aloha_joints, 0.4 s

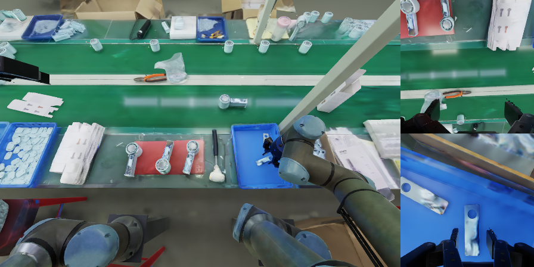R joints 66 -100 145 -136 -90 -137, 331 -307 45, 0 0 -100, -92 -39 0, 42. L joints 86 -121 103 -101 -89 -1, 379 417 475, 49 -1 -87, 4 100 1, 88. Camera 108 4 760, 43 1 -90, 3 -100 0
[1.506, -2.116, 1.793, -1.765, -1.560, -0.011, 1.00, 1.147, -1.740, 2.530, -2.368, -1.569, -2.389, 0.48]

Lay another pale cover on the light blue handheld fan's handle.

[1.506, -2.116, 1.793, -1.765, -1.560, -0.011, 1.00, 1.147, -1.708, 2.548, -2.418, -1.569, -2.400, 0.48]
